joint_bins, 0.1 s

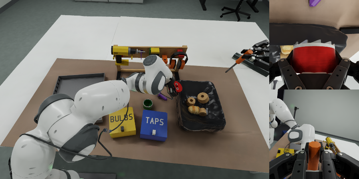R joints -19 0 -14 -104 79 63 -123, 503 -395 492, 5 100 -4, 97 -4 25, 21. L joints -57 30 10 -88 -35 146 -118, 553 -193 155, 18 -53 -83, 98 14 12, 79. Camera 17 7 866, 58 7 -81, 10 -100 -1

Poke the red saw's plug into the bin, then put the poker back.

128 128 128 128 128 128 128 0 140 123 125 121 119 116 149 112
